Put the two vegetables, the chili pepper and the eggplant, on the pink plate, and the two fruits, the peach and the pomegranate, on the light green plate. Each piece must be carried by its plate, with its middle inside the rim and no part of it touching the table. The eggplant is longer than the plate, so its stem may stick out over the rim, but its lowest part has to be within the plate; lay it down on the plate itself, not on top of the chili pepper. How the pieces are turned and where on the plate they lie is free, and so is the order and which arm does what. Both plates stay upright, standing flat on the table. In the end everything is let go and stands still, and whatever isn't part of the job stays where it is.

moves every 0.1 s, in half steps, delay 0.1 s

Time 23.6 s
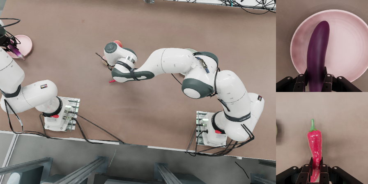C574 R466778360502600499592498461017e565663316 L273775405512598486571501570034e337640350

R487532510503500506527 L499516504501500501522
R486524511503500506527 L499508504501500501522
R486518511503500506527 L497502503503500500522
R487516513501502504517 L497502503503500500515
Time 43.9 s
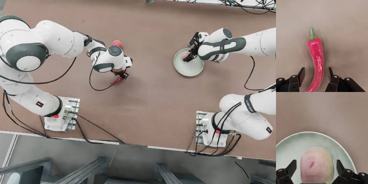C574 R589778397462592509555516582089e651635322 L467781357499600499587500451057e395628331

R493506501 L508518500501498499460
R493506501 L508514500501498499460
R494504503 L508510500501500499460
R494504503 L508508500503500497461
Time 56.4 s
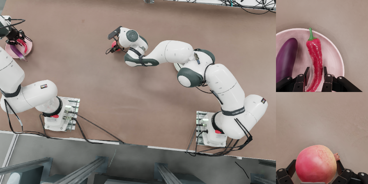C574 R458781420462586533572505569083e570684332 L280780424498600503569499572035e339641352

R496496504501496501460 L501472499
R497496503501496501460 L503446497
R497496503501496501460 L506422492
R497496503 L509398486499500499540
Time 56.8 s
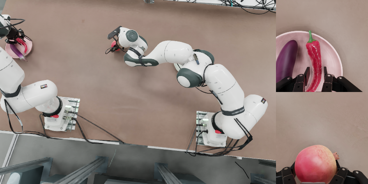C574 R458781420462586534572505569077e570686332 L279778426498600504570499572035e340640351

R497496503 L507390482497500500540
R497496503 L506402477496500501540
R499496501 L506418475494500503540
L506436472494500503529
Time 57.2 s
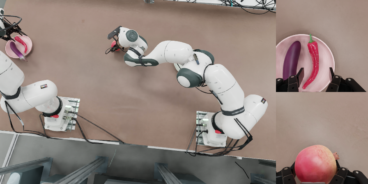C574 R457781420462586534572505569077e570686332 L280764427500600506569496572067e342635346

L506448472493500504517
L506456472493500504505
L505466473491500503500
L505470473491498503500
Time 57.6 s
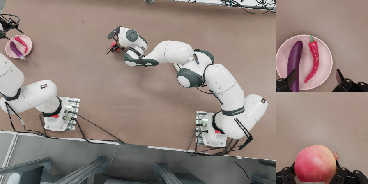C574 R457781421462586534571504570077e570686332 L280758427500600507570495572089e343632342

L505470473491498506500
L502468476491498506500
L502466476491498506500
L502466476493498504500
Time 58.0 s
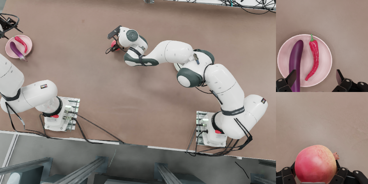C574 R457780421461586534571505570077e570686332 L280755427500600506570495571089e344631341

R500504497 L502472476493498504500
R500504497 L503478477491498506500
R500504497 L503482477491498506500
L502486479491498506500
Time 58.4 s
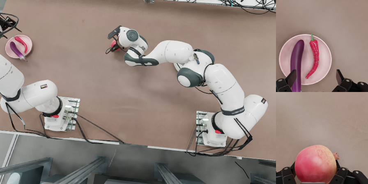C574 R457780421461586534571505570077e570686333 L280753426501600506570495571089e344630340

L502486479491496506500
L502486479491496506500
L502486479491496506500
L502486479491496506500
L502486479491496506500
L503486483494498503500
L504490487
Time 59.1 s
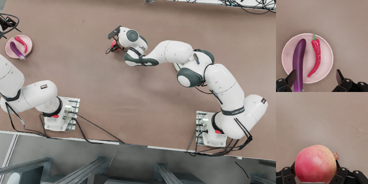C574 R457781421461586533571505570077e570686333 L280752425499600504570498572089e345630340

L502496490
L500502492
L502504493
L502504493
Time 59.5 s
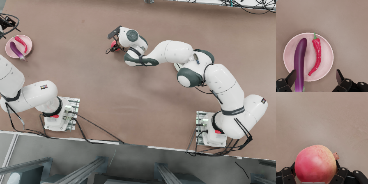C574 R457781421461586533571505570077e570686333 L280751424499600503570498572089e346629339

L502504493
L503504494
L503502494
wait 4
R500476500
R501452499
R510416496497500497490
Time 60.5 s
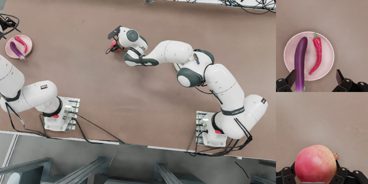C574 R457780421460585534571505570077e571685333 L280751424499600502570499572089e346629339

R523384492496502496490
R553372479490504493490
R582372467486506489490
R614390453483506486490
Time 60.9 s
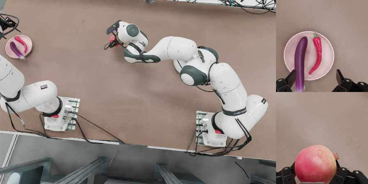C574 R457765422459585535571506570077e573676332 L281751423499600503570499572089e346629339

R634408442482508487490
R638434438482508487490
R635452435482508487490
R624466438483506488490
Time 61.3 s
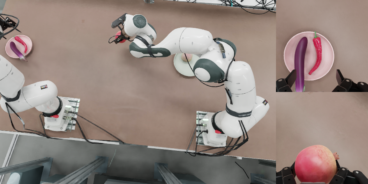C574 R471751419464588532574506567077e582657329 L280751424499600503570499572089e346629339

R618472441483506488490
R615474443485508490490
R612476449485508490490
R614476451486508491490
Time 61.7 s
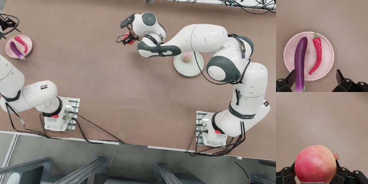C574 R486748413468590528576507565077e590645325 L280751424499600503570499572089e346629339

R615476449487508490490
R612478449487508490490
R612480449485508490490
R612480449485508490490
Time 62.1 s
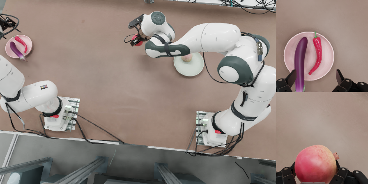C574 R500746408472593525578507563077e597637321 L280751424499600503570499572089e346629339

R610480452486510491490
R611482453487510490490
R611484451487510490490
R608484450486510491490
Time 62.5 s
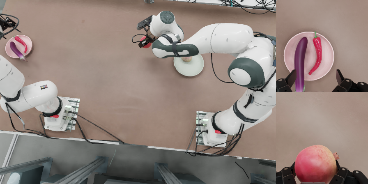C574 R514746404476595521580507560077e603631315 L280751424499600503570499572089e346629339

R608484450487510493490
R610484452487510493490
R607484452489510491490
R607484452489510491490
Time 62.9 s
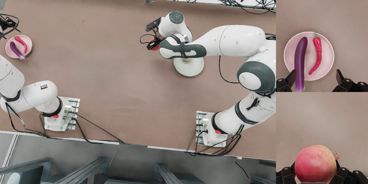C574 R528746399480597517582507556077e608626309 L280751424499600503570499572089e346629339

R604484452489510491490
R602484453487510493490
R604486455487510493490
R607488455487510493490
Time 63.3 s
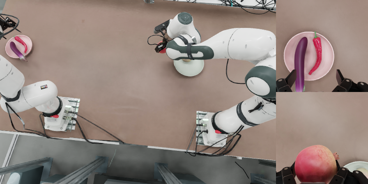C574 R542746394485598513584506553077e613622303 L280751424499600503570499572089e346629339

R604488457490510493490
R604490457490510493490
R604492457490510493490
R601492457490510496490
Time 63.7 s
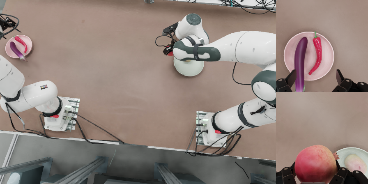C574 R556748389490599510586504550077e616620298 L280751424499600503570499572089e346629339

R601496457490510496490
R600500456492510494490
R597502456492510494490
R595506457492508494490
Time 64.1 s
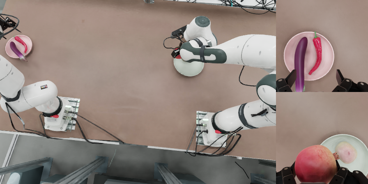C574 R570750385494600507588503547077e619618293 L280751424499600503570499572089e346629339

R594510459493508496490
R592514460493508496490
R588524464493508496490
R584532469494508497490
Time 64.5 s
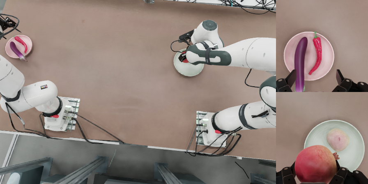C574 R583755380497600503589502545077e621618290 L280751424499600503570499572089e346629339

R577536476497508497490
R562542481499506496490
R548542489500506497490
R535542496
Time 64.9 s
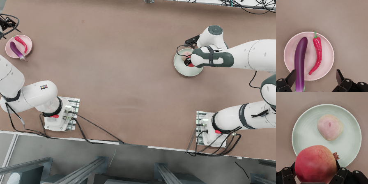C574 R593761375498600500591502542077e622618291 L280751424499600503570499572089e346629339

R528540500
R524530505500502497490
R520526509
R517522512
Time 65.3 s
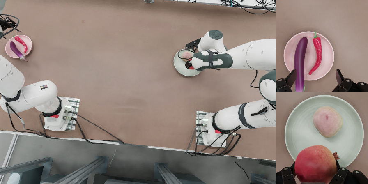C574 R595767373499600500591501541077e622618294 L280751423499600503570499572089e346629339

R514520511
R515520510
R515520510
R515520510
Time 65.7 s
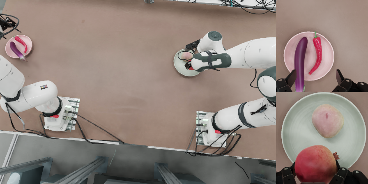C574 R596770373499600500591501542077e621619297 L280751424499600503570499572089e346629339

R514514509
R514508509
R513504510
R513500510
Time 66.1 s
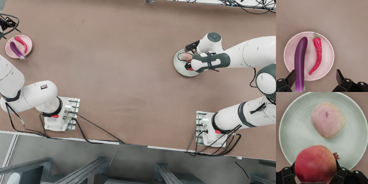C574 R596772373499600499591502542077e621620299 L280751424499600503570499572089e346629339

R513500510
R513500510
R513500510
R513500510
R513500510
R511500509
R507500507
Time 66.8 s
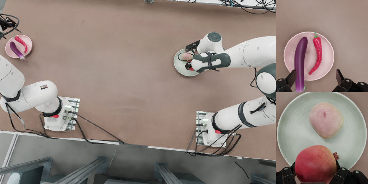C574 R597772374499600500591501542077e621620299 L280751424499600503570499572089e346629339

R501500504
R499500504
R499500504
R499500504
R499500504
R499500504
hold
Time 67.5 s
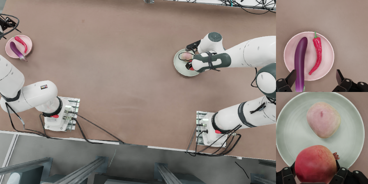C574 R598772374500600500591500541077e621620299 L280751424499600503570499572089e346629339

hold
hold
hold
hold
hold
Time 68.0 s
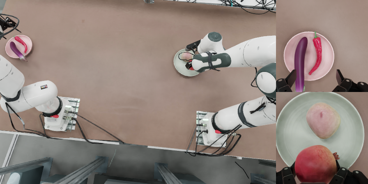C574 R598772374500600500591500541077e621620299 L280751424499600503570499572089e346629339

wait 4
R500510497
R500522497
R501532499
R500538500
